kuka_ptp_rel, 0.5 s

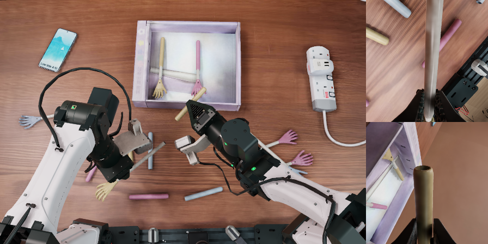R joints 41 81 28 37 3 -107, 317 7 159, 76 58 -29, 3 41 91, 12. L joints -12 81 58 -81 15 42, 159 176 126, -28 -22 -94, -73 -59 35, 8. Camera 40 30 906, 30 0 -95, -2 -100 -1

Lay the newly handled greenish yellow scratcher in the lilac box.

R: PTP_REL {A1 0.03, A2 -0.05, A3 0.03, A4 -0.14, A5 0.12, A6 0.14}
R: GRIP(0.0)
L: PTP_REL {A1 -3.68, A2 3.59, A3 3.31, A4 0.69, A5 0.79, A6 -4.72}
L: GRIP(0.0)
